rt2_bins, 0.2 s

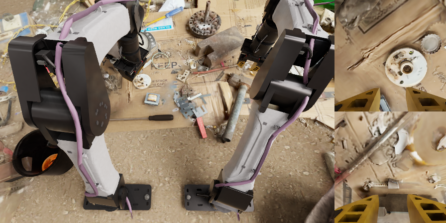R 441 -295 56, 1 0 -100, -41 -91 0, 30. L 393 119 81, 5 10 -99, 87 -49 0, 26. Camera 38 -9 573, 39 2 -92, 1 -100 -2

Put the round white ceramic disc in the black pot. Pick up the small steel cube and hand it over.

0 128 128 128 128 128 128 177 131 126 124 128 128 127 186
